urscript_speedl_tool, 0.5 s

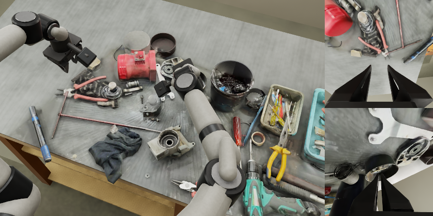R 98 899 638, 25 89 39, -40 -27 88, 6. L -290 811 642, 0 100 -1, -51 -1 -86, 41. Camera 947, 0 86 51, 100 0 0

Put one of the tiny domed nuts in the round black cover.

speedl(in_tool([-0.004, 0.010, 0.019, 0.01, -0.01, 0.10]), a=5) # right
rq_move(255) # right
speedl(in_tool([0.000, 0.000, 0.000, 0.00, 0.00, 0.00]), a=5) # left
rq_move(135) # left
